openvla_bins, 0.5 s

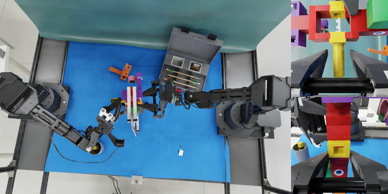R -30 16 842, -100 7 5, -5 -97 26, 30. L -102 17 819, 58 -80 18, -3 20 98, 37. Camera 1047, 1 -25 -97

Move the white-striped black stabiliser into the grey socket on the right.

127 128 128 128 128 128 0 110 158 125 112 133 125 147
